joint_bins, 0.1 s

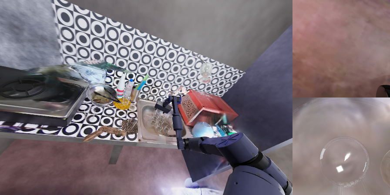R joints -49 56 122 -79 13 85 21, 608 -810 8, 24 -33 -91, -83 -56 -1, 82. L joints 74 89 -78 -82 10 46 -18, 389 426 -244, 42 1 -91, 1 -100 0, 82. Base. Head -41 43. Camera 243 -38 686, 51 -64 -58, -58 -75 32

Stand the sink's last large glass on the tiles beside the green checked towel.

128 128 128 128 128 128 128 174 128 128 128 128 128 128 128 255 128 128 128 128 128
